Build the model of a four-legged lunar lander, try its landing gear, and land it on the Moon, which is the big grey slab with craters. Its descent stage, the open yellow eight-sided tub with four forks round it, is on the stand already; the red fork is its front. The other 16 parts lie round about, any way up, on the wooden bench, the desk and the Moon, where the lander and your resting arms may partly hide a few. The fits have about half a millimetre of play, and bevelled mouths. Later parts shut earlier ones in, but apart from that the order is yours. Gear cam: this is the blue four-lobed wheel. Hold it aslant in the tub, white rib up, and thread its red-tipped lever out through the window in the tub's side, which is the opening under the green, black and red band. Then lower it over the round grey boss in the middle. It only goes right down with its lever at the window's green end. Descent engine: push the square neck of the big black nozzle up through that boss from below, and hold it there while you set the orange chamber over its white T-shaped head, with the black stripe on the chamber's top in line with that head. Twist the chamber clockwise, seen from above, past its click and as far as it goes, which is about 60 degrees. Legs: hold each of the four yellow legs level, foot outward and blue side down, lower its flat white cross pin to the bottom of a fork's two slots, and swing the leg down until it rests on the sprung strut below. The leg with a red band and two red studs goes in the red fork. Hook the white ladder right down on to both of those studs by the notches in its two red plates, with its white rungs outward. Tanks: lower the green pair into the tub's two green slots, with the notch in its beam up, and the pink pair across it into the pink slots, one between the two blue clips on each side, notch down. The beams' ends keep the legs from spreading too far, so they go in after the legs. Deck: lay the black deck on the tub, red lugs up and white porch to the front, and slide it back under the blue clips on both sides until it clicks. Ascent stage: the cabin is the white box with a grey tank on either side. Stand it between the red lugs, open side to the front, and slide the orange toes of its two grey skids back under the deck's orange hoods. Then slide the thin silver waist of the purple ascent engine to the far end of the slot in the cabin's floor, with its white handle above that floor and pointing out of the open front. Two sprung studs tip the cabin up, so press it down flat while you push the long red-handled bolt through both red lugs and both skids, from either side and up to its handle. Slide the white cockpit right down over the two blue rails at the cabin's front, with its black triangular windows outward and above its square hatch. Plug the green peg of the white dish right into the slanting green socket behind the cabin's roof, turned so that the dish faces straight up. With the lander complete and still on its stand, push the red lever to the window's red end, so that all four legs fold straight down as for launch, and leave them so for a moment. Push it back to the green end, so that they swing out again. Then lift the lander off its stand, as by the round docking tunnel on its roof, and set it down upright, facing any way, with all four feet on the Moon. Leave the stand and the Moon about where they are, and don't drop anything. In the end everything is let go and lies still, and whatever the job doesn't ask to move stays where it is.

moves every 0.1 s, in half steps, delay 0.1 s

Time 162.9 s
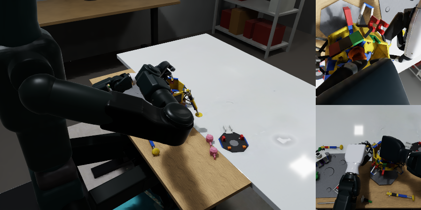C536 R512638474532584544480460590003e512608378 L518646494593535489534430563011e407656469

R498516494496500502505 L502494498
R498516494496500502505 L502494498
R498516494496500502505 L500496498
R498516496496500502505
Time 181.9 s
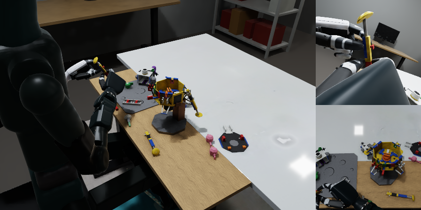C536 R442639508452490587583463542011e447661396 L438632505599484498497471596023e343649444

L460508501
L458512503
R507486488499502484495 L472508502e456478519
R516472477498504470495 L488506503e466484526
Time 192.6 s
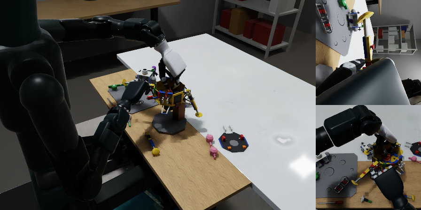C536 R486638477526523594514403520011e444664374 L514639470493596474598502479003e445591515

R498504496 L496512500500500504505
R500506498 L494512500500500504505
R500506500 L496512498500500502505
R500504500 L496512498502500502505
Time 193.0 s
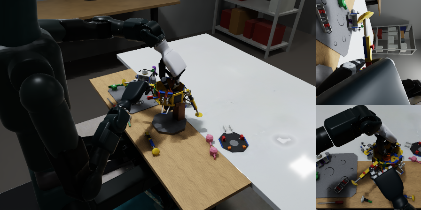C536 R486638477526522594514403519011e443664374 L514639470493596474598502479003e445591515

L494512498500500502505
L494512498500502502505
L494512500500500502505
L494512500502500504505
L494512500502500504505
L496512498500500502505
R500506498 L494512498500502502505
R500512498 L494512498500502502505
R500516498 L494512498502500502505
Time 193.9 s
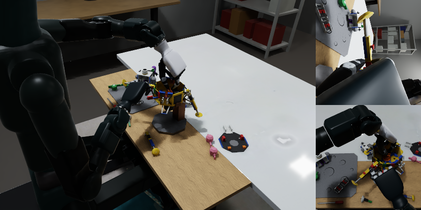C536 R486638477526522594514403519011e443664374 L514639470493596474598502479003e445591515

R500516498 L494512500502500504505
R500514498 L496512500500500502505
R500514498 L494512498500502502505
R500514498 L494512498502500502505
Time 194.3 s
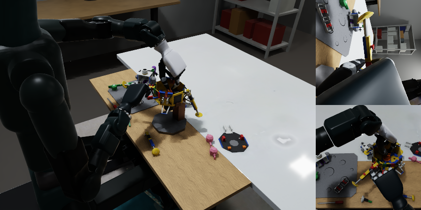C536 R486640477526521594513403518011e443664373 L514639470493596474598501479003e445591515

R500512498 L494512500502500504505
R500510498 L496512500500500502505
R500512500 L494512498500502502505
R500512500 L494512498500500502505
R500512500 L494512500502500504505
R500510498 L496512500502500504505
R500510500 L494512498500502502505
R500510500 L494510498500500502505
R500508498 L494512500500500502505
R500506498495502486495 L494512500500500502505
R502506498492502473495 L494512500502500504505
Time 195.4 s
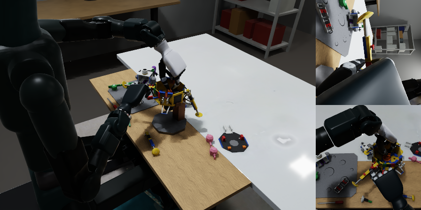C536 R486640477527520594511402518011e443664373 L514639470493596473598501479003e445591515

R502508500490502469495 L494512502502500504505
R502508500490500467495 L494512500502502502505
R502508500490498467495 L494512500502502502505
R504506500491498465495e506498496 L496512500502500502505
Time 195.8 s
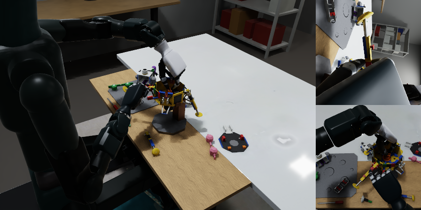C536 R486642477532520592491403524011e445664371 L514639470493596473598501479003e445591515

R506504500491500465495e502500498 L496510500502500502505
R504506500492500467495 L496512500502500502505
R504504500494500467495 L494512500502500502505
R506504500493500465495 L494512500502500502505
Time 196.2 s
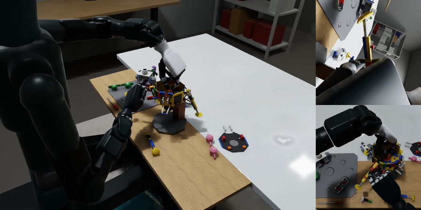C536 R487644476538517591466411531011e447663370 L514639470493596473598501479003e445591515

R508504501491498465495 L496512502502500504505
R508504501491498465495 L496512502500500504505
R506500500495498480495e506498500 L494512500500500502505
R504496500498498494495e496502504 L494512500502500502505
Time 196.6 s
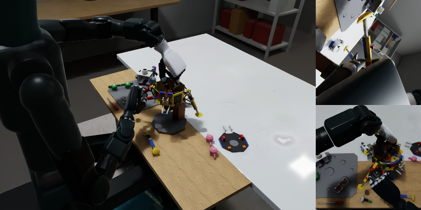C536 R488646476541514590450421535011e451662369 L514639470493596474598501479003e445591515

R500496502 L494512500500500504505
R500496502 L496512502500500504505
R500494502 L494512500502500502505
R500496502 L496512500502500502505
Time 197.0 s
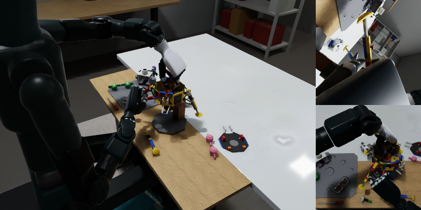C536 R488646476540514590449422535011e450663369 L514639470493596473598501479003e445591515

R500496502 L494512500502500502505
R500496502 L494512500502500502505
L496512502502500504505
L494512502500500504505
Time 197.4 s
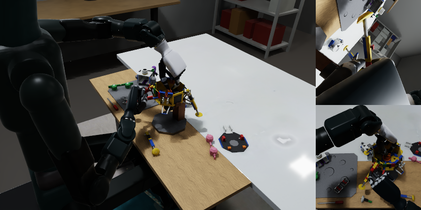C536 R488646476540515590449422535011e450663369 L514639470493596474598501479003e445591515

L494510500500500502505
R500498500500500500525 L496512502502500502540
R500500500500500500525 L494512500500500504540
R500500500500500500511 L494500500500502504521
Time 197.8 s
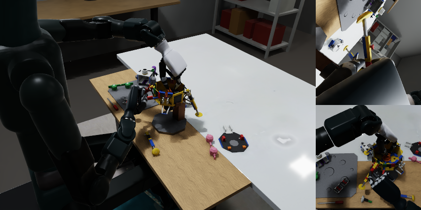C536 R488646476540515590449422536017e450663369 L515638470495596473598500480023e445591515

R498498500502500500505 L494488498500502502508
R483498487 L491458487498502500505
R468498472 L486430479494504498500
R472500474 L493440483496504496500
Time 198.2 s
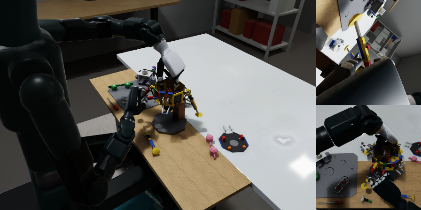C536 R487646475540515590449422536022e449663368 L512636468490596473597504478034e445590515

R479504460 L479458482496506498500
R478502444500504502500 L456466469496508502500
R473504432502504504500 L447466462494510502500
R479510452 L468476476496508500500
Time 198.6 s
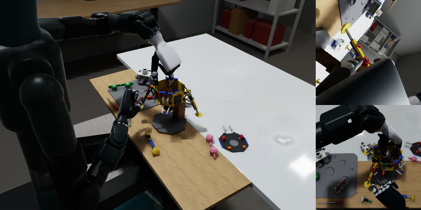C536 R482645467541514590449421535022e443663361 L505629462488595471596504473034e444587516

R482510449e457494457 L467490482498508502500e491480513
R479502436500502504500e450488446 L452502476500508504500e491480515
R476504424500504506500 L444502474502510502500
R478510442 L461498481500508502500
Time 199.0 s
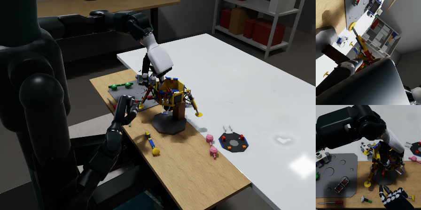C536 R478645457543513589451420535022e436661352 L496629457483594470594507467034e443586518

R482506439 L465512481502508502500
R483500431500500504500e450476446 L459528479502508502500
R480500420e440470441 L450538474504510504500
R480508444498500506500 L465526483502506502500e498502502
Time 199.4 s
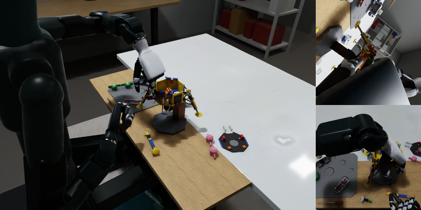C536 R476644445543513589452420535022e429658342 L487633453479594473592510462034e442587519

R484508443 L473530480e500506498
R489500429498498502500 L474540474500502498500
R490500419494498500500e458460443 L470548470500504498500
R490504441494498500500e454472467 L478536472
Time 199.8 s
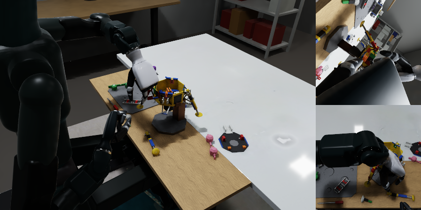C536 R474644431542515589452420536022e423652332 L480642449477594475591512460034e442591518

R498508446496498502500 L484536469
R509504436498496500500 L491544461494498496500
R520504423496496498500e495468458 L483554453492498495500e496576474
R512508447494496498500e485482481 L485538465e492568477
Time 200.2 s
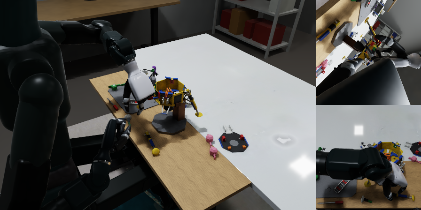C536 R475644421541515590451420536022e420647326 L478650444479594474591509460034e442598516

R521508455498498500500 L487538459490494501500
R536500450502498498500 L500540452488488495500
R548498441500500494500e523488482 L498548446486486495500
R533498460498500494500e513496493 L488538451486490501500
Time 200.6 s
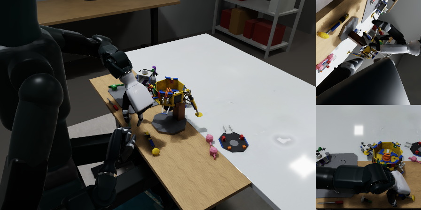C536 R481644411541515590450421535022e420644322 L478658437484594470593505464034e439613510

R513500487 L494538451482484499500
L512542451480476493500e439612435
L499536456480482499500
L501536464480480501500
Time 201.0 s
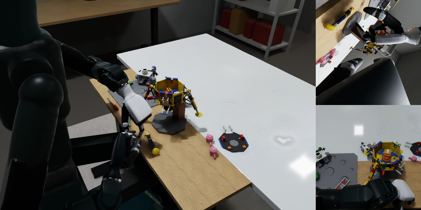C536 R484644407541515590449422537022e421643321 L478666428491591460597498474034e430633500

L526532476478470494500
Re493506510 L531532488474466494500e426574446
Re493506510 L528532498474466494500e422568446
L531524518475466492500
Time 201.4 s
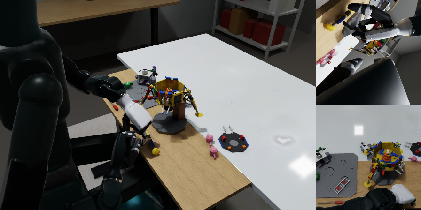C536 R484644407541515590448422536022e421644321 L482673425503585447599492493034e419645492

L534518531477466492500
L522512528486478495500e452530464
L518508531492484497500e461526463
L518502529488484497500
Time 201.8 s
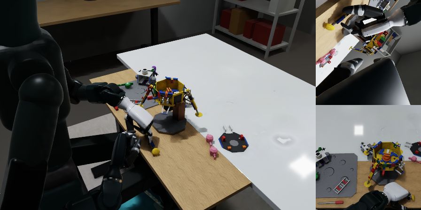C536 R484644407541515590449422536022e421644322 L488676429518577439598486511034e409652486

L520500530490484495500
L518498527494486494500e476514470
L514498523494490496500e479514462
L511498515492490497500
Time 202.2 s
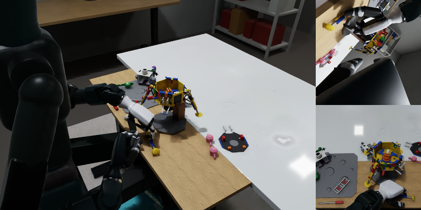C536 R484644407541515590449422536022e421644322 L490676434525573437597484520034e404655482

L511502511496492498500
L515504511498492498500
L519504511496492496500e494506469
L519504513496492496500e493506465
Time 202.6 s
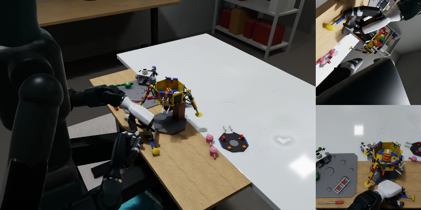C536 R484644407541515590449422536022e421644322 L492677435528572436596484524034e402657478

L512500507496492498500
L508498507
L508496507
L508494507
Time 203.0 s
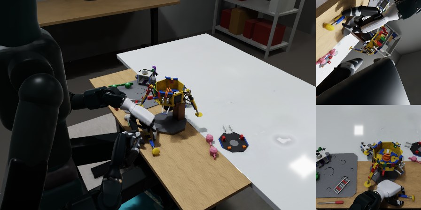C536 R484644407541515590449422536022e421644322 L493678435529570435595485526034e401657474

L508494507
L508494507
L506496506
L504498504
hold
